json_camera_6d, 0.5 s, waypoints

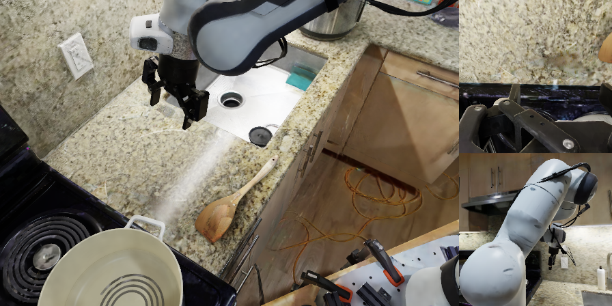R -124 -80 704, -25 62 75, 78 58 -22, 82. Camera 939, 0 -60 -80
{"arm": {"position": [-0.124, -0.080, 0.704], "rotation": [0.570, -0.531, 0.627, 0.783, 0.582, -0.219], "gripper": 0.082}}

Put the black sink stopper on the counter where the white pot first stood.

{"arm": {"position": [-0.051, -0.131, 0.915], "rotation": [0.885, -0.328, 0.330, 0.461, 0.714, -0.527], "gripper": 0.082}}
